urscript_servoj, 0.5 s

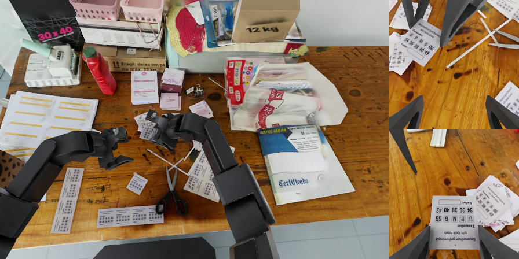R joints -36 14 27 -65 -33 54 53, 507 -46 61, 21 67 -72, 95 -32 -2, 49. L joints 33 -23 -38 79 42 -47 -53, 450 42 68, 16 -68 -72, -97 -24 1, 68. Camera 148 -87 821, 44 -12 -89, -9 -99 8
servoj([-0.6266, 0.2438, 0.4759, -1.1381, -0.5675, 0.9396, 0.9198]) # right
rq_move(129) # right
servoj([0.5767, -0.4035, -0.6685, 1.3745, 0.7338, -0.8142, -0.9163]) # left
rq_move(81) # left

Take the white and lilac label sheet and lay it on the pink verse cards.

servoj([-0.5694, 0.1973, 0.3795, -1.2040, -0.4470, 0.6264, 0.9248]) # right
rq_move(157) # right
servoj([0.2719, -0.3768, -0.5718, 1.7438, 0.5410, -0.3767, -0.9837]) # left
rq_move(78) # left
